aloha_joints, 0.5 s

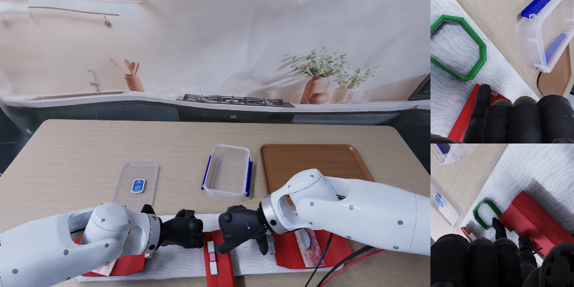R joints -32 -35 -1 -108 -97 -34 -17, 340 -71 86, 9 -13 -99, -4 -99 13, 92, tips -44 -95 208, -35 -214 200, -10 -146 111, 0 -145 100, 18 -139 91. L joints 49 -35 -9 -111 116 -20 7, 365 74 65, 30 9 -95, 13 -99 -5, 65, tips -5 105 211, 2 185 205, -2 137 116, 12 137 103, 26 136 94. Camera 84 -9 698, 69 0 -72, -1 -100 0
[0.859, -0.608, -0.162, -1.943, 2.021, -0.350, 0.123, 0.67, -0.005, 0.105, 0.211, 0.002, 0.185, 0.205, -0.002, 0.137, 0.116, 0.012, 0.137, 0.103, 0.026, 0.136, 0.094, -0.555, -0.603, -0.009, -1.892, -1.685, -0.595, -0.294, 0.98, -0.044, -0.095, 0.208, -0.035, -0.214, 0.200, -0.010, -0.146, 0.111, 0.000, -0.145, 0.100, 0.018, -0.139, 0.091]

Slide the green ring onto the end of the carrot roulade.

[0.862, -0.636, -0.161, -1.937, 2.018, -0.353, 0.107, 0.68, -0.005, 0.105, 0.211, 0.002, 0.185, 0.205, -0.002, 0.137, 0.116, 0.012, 0.137, 0.103, 0.026, 0.136, 0.094, -0.555, -0.607, -0.011, -1.891, -1.684, -0.604, -0.292, 1.00, -0.044, -0.096, 0.208, -0.035, -0.213, 0.200, -0.010, -0.146, 0.111, 0.000, -0.145, 0.100, 0.018, -0.139, 0.091]
